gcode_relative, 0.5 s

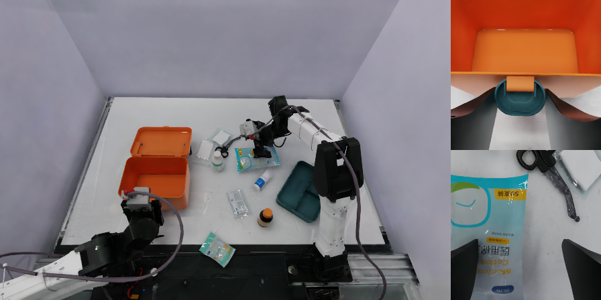R 438 -120 76, 6 69 -72, 96 17 24, 86. L 185 233 107, 94 1 -33, 0 -100 0, 49. Camera -96 9 839, 56 -2 -83, -2 -100 2

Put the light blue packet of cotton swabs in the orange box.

T1 G91 G1 X-0.6 Y-0.3 Z-0.8 A-0.1 B0.1 C0.0 S86.1
T2 G91 G1 X0.0 Y0.0 Z0.6 A0.0 B0.0 C0.0 S5.2
